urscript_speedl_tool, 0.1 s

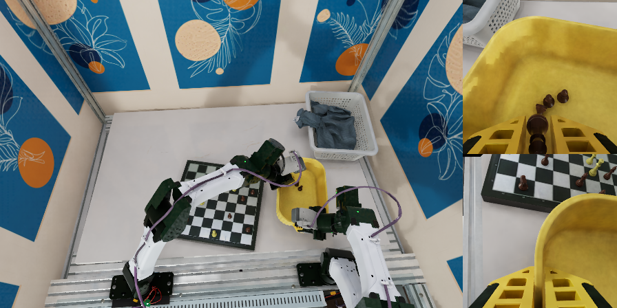R 197 850 291, -71 67 23, 10 -22 97, 5. L 187 810 449, 72 66 24, 22 10 -97, 15. Camera 954, -2 83 55, 100 2 0

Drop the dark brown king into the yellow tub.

speedl(in_tool([0.000, 0.000, 0.000, 0.00, 0.00, 0.00]), a=5) # right
rq_move(255) # right
speedl(in_tool([-0.008, 0.024, 0.037, 0.00, 0.00, 0.00]), a=5) # left
rq_move(255) # left
